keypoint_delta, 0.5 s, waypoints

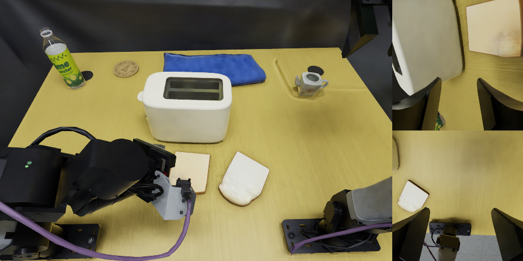R 330 241 363, -4 90 44, 100 2 6, 87. L -80 415 218, 57 62 54, -18 73 -66, 49. Camera 557, 0 82 58, 100 0 0

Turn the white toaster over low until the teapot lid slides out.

R500500500 L503422654544480369530547421
